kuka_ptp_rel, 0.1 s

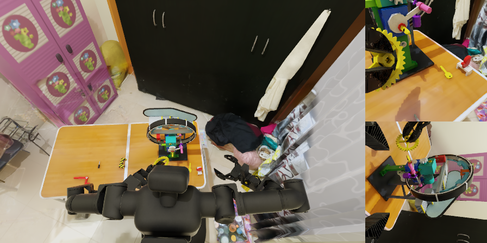R joints 11 -104 60 -113 -53 -59 5, 301 -275 328, 61 75 -26, 77 -64 0, 105. L joints -10 62 -72 -142 -59 44 -30, 314 84 200, 61 -42 -67, -57 35 -74, 24. Camera -142 -42 1521, 52 -1 -85, 2 -100 2

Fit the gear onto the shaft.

R: GRIP(104.7)
L: PTP_REL {A1 -2.51, A2 -1.64, A3 -1.54, A4 0.48, A5 -4.77, A6 -1.87, A7 -6.30}
L: GRIP(0.0)
